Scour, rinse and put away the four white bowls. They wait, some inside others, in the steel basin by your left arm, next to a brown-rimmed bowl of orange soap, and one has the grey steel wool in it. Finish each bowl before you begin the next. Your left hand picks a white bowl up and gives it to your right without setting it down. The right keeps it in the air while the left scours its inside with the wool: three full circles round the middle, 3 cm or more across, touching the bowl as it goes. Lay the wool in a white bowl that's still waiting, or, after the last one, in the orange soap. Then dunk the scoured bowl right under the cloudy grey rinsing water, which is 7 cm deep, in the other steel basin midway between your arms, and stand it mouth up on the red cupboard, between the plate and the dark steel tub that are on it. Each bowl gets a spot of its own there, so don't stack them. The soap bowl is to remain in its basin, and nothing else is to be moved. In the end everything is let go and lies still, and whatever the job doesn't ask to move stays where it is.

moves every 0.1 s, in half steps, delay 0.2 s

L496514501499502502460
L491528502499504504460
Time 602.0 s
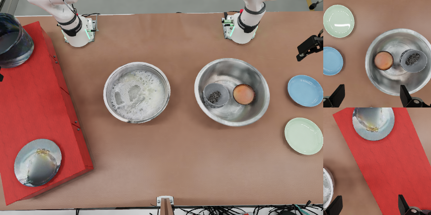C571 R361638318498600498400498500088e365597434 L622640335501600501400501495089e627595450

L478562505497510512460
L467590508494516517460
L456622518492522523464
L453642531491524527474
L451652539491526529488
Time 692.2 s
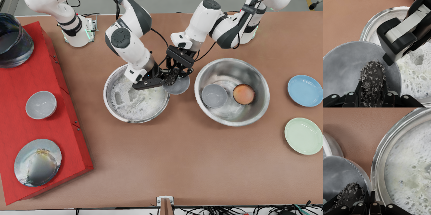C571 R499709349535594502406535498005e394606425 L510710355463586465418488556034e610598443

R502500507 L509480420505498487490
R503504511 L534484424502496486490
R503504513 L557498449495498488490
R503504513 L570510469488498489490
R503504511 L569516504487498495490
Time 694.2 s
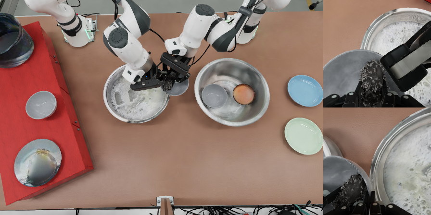C571 R498708348535594501406535499005e394606426 L508708348468589468417490555034e606600440

R506504508 L570512485487496493490
R506506508 L573518513486496498490
R506506510 L560512518489498501490
R506504510 L551504536492500506490
R504504507 L536494544494500507490
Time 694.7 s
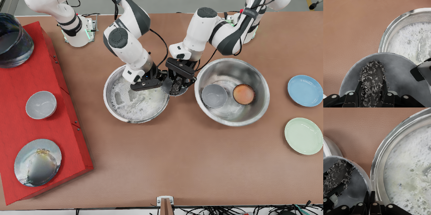C571 R498708347536593500407536499005e394606426 L517710342474589462415498553034e608600439

L529492549494500509490
L515488547496502509490
R496502493 L503486542500502508490
R494500490 L499486537500502506490
R495500488 L500490533501502504490
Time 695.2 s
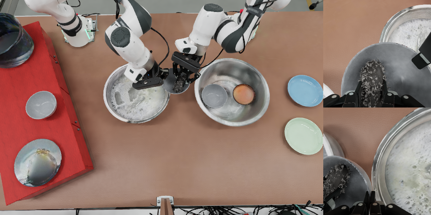C571 R499709350535594502407535498005e394606426 L520711348471586459416497554034e612598442

R495500488 L500492531501502504490
R495500488 L500492531501502504490
R496500491 L500492531501502504490
R498500491 L502492532501502504490
R498500491 L505494530
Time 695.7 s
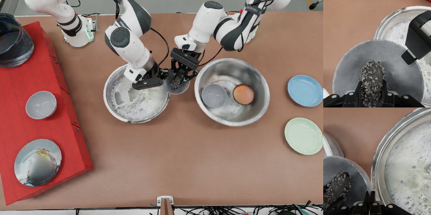C571 R499709350535594502406535498005e394606426 L518711351468585459416495555034e612598443

R500498494 L507494529
R500498494 L509496527
R500498494 L511496528
R500498494 L511498528
R502498494 L512498526
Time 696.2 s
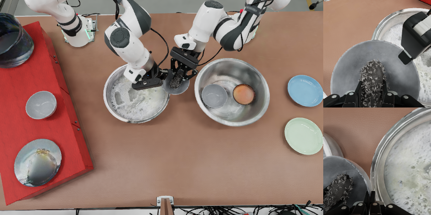C571 R498709349535594502406535498005e394606426 L517710352466584458417494555034e612598443

R502498494 L512498526
R502498494 L512500524
R502498494 L512502524
R502498494 L512502524
R502498494 L511496520
R502498494 L511490515
R502498494 L512472509
R501498496 L514454504
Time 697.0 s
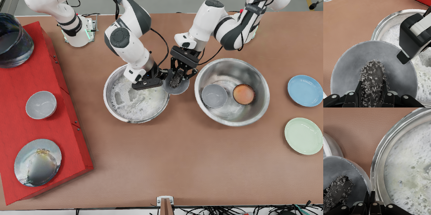C571 R498709349535594502406535498005e394606426 L517709352465584458417493555034e613597444

R503498497 L532436498505502497490
L547422494503506497490
R505500505 L580424488503512495490
R507502512 L608432481502514494490
R508502517 L636462478502520494490
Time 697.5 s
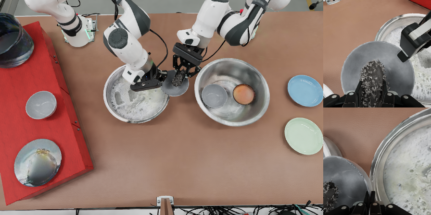C571 R497709347536593500407536499005e394606425 L520702351466585459417493555034e618596447

R508502517 L650490479502522494490
R509502515 L649528485502526494490
R504502509 L638554493503526495490
R500502506 L618578500503526497490
L601590500501526498490
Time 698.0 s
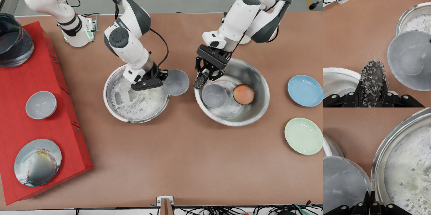C571 R498708348536593501407536498005e394606426 L546700345467587463423498564034e631595452

L579596498498522499490
L566598492496518501490
L545592487494512500490
L530588479492506498490
L517570473491502494490
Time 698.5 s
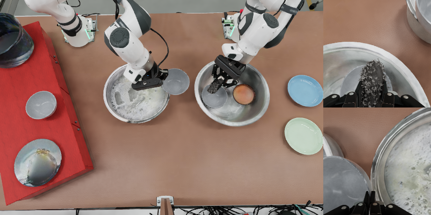C571 R499709349535594501407535498005e394606426 L565719348463589472433496574034e636596447

L509546467489502493490
L507524458487500493490
L504506453485500494490
L502496453485500496490
L503488455488500499490
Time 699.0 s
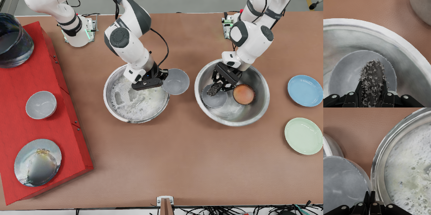C571 R499709349535594501407535498005e394606426 L568734351463589474434494575034e628597438

L502484459489500501490
L500480459489500501490
L498476460489500501490
L494474459489502503490
L494474459489502503490
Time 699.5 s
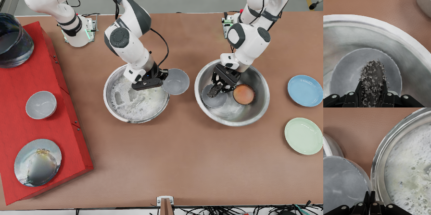C571 R499709349535594501407535498005e394606426 L569737350466590473434497575034e626598436

L496474460489502503490
L494478467491502504490
L495486478
L497494489
hold
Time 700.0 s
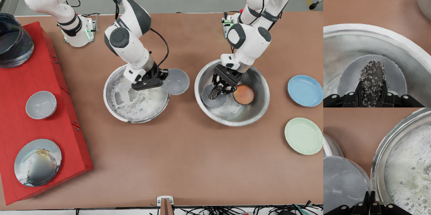C571 R498709349535594501407535498005e394606426 L569734346465589469434500575034e626598436

hold
hold
hold
hold
hold
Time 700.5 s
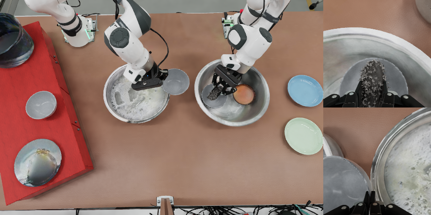C571 R498709349535594501407535498005e394606426 L568733345464588469434500576034e628598434

hold
hold
L499504502
L499508502
L499520502
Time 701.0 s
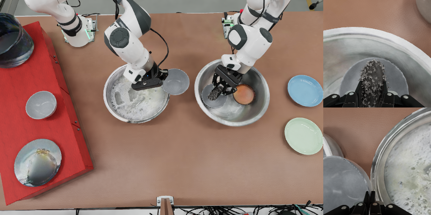C571 R498709349535594501407535498005e394606426 L569733345464588469434500575034e629599433

L499532504
L495548505
L494560507
L492566508
L492566508
L490556506
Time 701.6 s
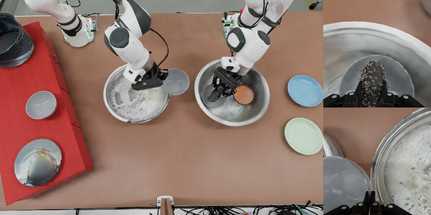C571 R498709349535594501407535498005e394606426 L570739344465588468433501575034e631601427

L491546502
L490532497
L491520494
R487504501 L490508489
R473508501 L491502487
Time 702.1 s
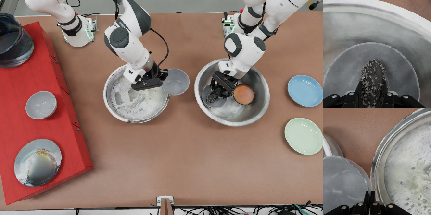C571 R498709349535594501407535498005e394606426 L570749346464588470433498574034e635607416

R436516506 L491496485496504499521
R404524512 L491496487496504499521
R365528519 L491494487496504499521
R336526526495498497495 L490494489496504499514
R335532529492498498495 L492486492
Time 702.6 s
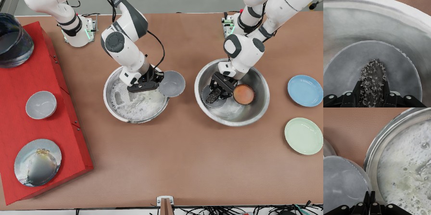C571 R492712348535594503406535500005e392605426 L570750346464588470433498574046e636609414

R344540534492496498495 L495478495
R377560534494496498495 L501458498502496501500
R409576530494496498495 L504440501
R440594524494496498495 L519422499513492497466
R462606517494496498495 L540414498522488493466
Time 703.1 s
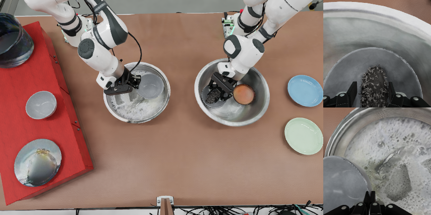C571 R466722349535593502407535500005e384601431 L568748344463588469435499576054e635608415

R477608510496496499495 L566418494536480489467
R486606505 L585424489545476485483
R493588502 L599436484554470483500
R496570501 L602448481560468485500
R500548500496496499495 L589460482558468490500
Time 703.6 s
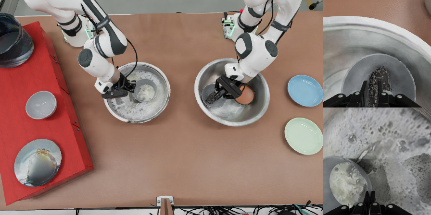C571 R460741352535594502406535500005e387604425 L573737341465592485430485570020e629600430

R503532497494496498495 L575468482555470494500
R505518495495496497495 L549478486544478497500
R505514497495496497495 L527486491535482501500
R502514499497496497495 L507494496522488502500
R502514499 L499494502515492500500
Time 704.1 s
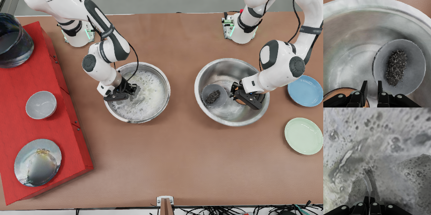C571 R459749352535594501406535500005e390607420 L590730338472596510419471551020e633600429

R502512501 L497492505509494498500
R500512500 L498488508507496498500
R500512500 L500486508507496496500
R500512500 L500486508505496495500
R500512500 L498488506
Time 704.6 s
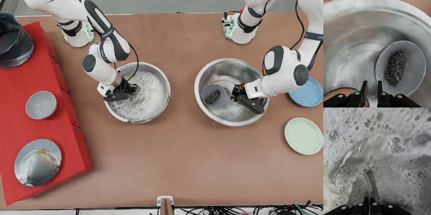C571 R459750352535594501406535500005e390608420 L590730337470594514418467547020e636603425

R499510502 L497490503
R499508502 L499494504
R499508504 L503496505
R499508504 L505498503
R499508504 L505498503
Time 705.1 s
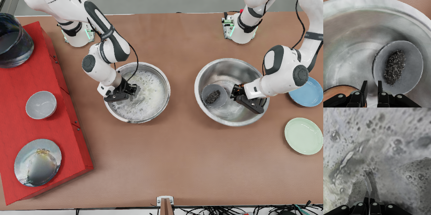C571 R459750351536593500407536498005e390608419 L589729337471594516417467545020e636603425

R499508504 L505498503
R499508504 L503500503
R499508504 L503500503
R499508504
R499508504
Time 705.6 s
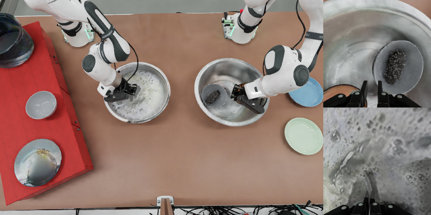C571 R459750351536593500407536498005e390608419 L590729337471594516417467545020e636602425

R499508504
R499508504 L501500504
R499508504 L501502504
R499508504
R499500504
R499492504
R499468504501500511496
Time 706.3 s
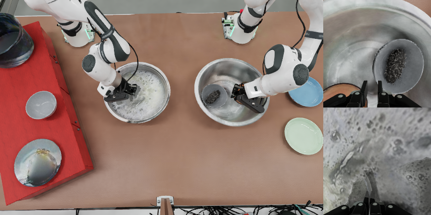C571 R459750351536593500407536498005e390608419 L590729338472595516417468545020e636602426

R501444504502500517496
R503410505500500533496
R502380507499502545496
R504354507498504557496
R503340505496506565496
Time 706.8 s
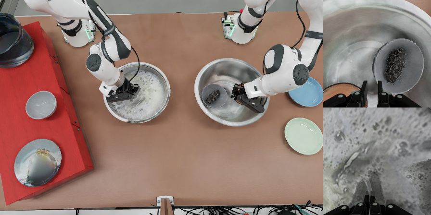C571 R460747351527596502404527496005e391607421 L590729338472595516417468545020e636602426

R498338499492506570495
R494344490491506574496
R492352481489506574496
R492358473489508576496
R486370465486508569496
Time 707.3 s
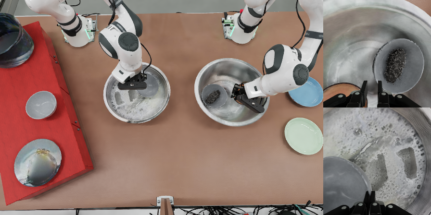C571 R463723356486599503401486493005e394605428 L590729338472595516417468545020e636602426

R479380461486508562496
R447396464484508537496
R415404468485510517496
R370414475487510488496
R328416486487508470496
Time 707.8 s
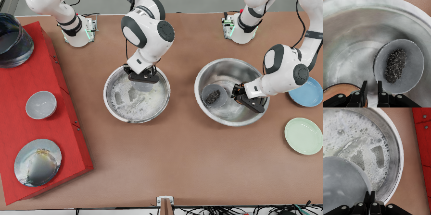C571 R462705355455589503411455492005e402610427 L590729338472595516417468545020e636602426

R298420505490506452496
R281428530494506443496
R279436546496506437496
R289446555496506437496
R302456556496506435496
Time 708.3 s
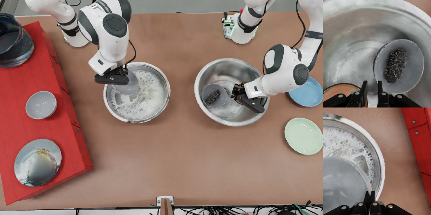C571 R438695348476597502403476495005e382599437 L590729338472595516417468545020e636602426

R315460553496504435496
R324466549496504437496
R333468545497504439496
R340474543497504450496
R344478542498504460496
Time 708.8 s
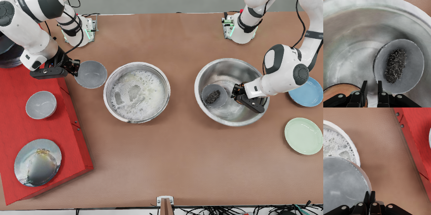C571 R400689351515599502401515497005e355595460 L590729338472595516417468545020e636602426

R348486543499502473496
R353492542501502482496
R353496540501500488496
R349498539502500494496
R344498536
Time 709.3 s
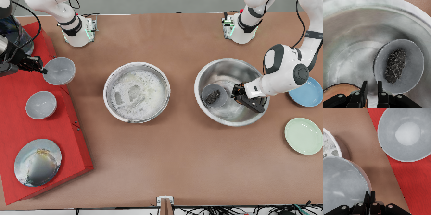C571 R368688354534594500406534498005e345598471 L590729338472595516417468545020e636602426

R339498530
R348508529
R355522524506500502496
R381542521508500502496
R404556520509498504496
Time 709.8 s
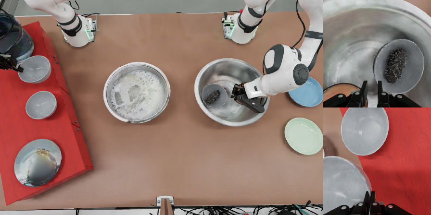C571 R339690357537593497407537497005e343599472 L590729338472595516417468545020e636602426

R434566516509498504496
R458572510508500502496
R482570506506500500496
R498570506
R508560508
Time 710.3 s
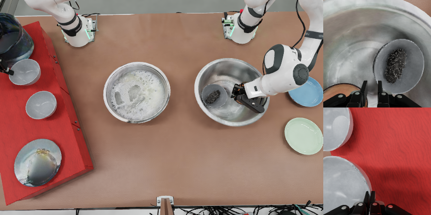C571 R323701359535594499406535497005e345597464 L590729338472595516417468545020e636602426

R512552509
R512538509
R514530510502502494496
R514520510502502494496
R514516510502502494496
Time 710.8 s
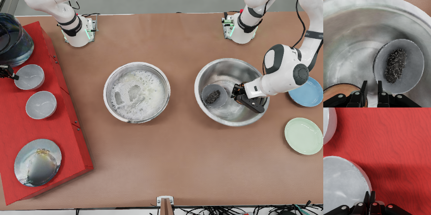C571 R321711359533594501406533497005e347596456 L590729338472595516417468545020e636602426

R516512510502502494496
R516514510502502494496
R516512510502502494496
R516512510502502494496
R516512510502502494496
R516512510502502494496
R516512510
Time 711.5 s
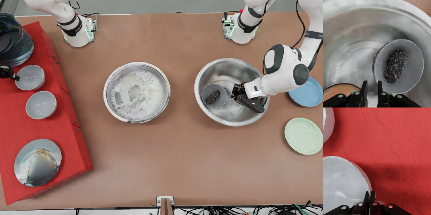C571 R321712358534594500406534497005e347596454 L590729338472595516417468545020e636602426

R516512510
R516510510
R516510510
R516510510
R516510510503500497518
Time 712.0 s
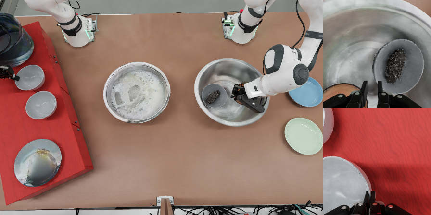C571 R321713358535594500406534498005e347596454 L590729338472595516417468545020e636602426

R516510510503500497517
R516510510503500497517
R512508509501500498506
R505502505
hold
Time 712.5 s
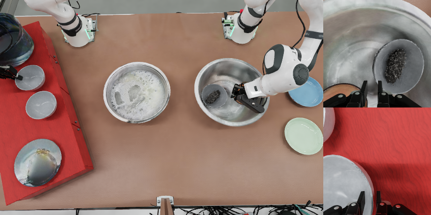C571 R323714359535594501406535497022e347596454 L590729338472595516417468545020e636602426

R499494502
R500494500
R500494500
R502494501
R502494501
R502492501
R499492502
R495482503
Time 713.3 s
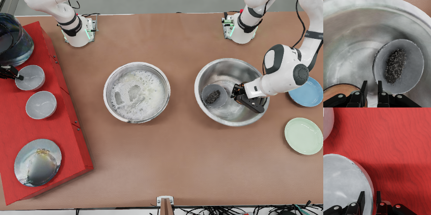C571 R323714359536593500407536498022e347596455 L590729338472595516417468545020e636602426

R491472504
R484446506 L496504499
R480420507 L494510498
R482428506 L494510498
R484418506 L488522499502502499500
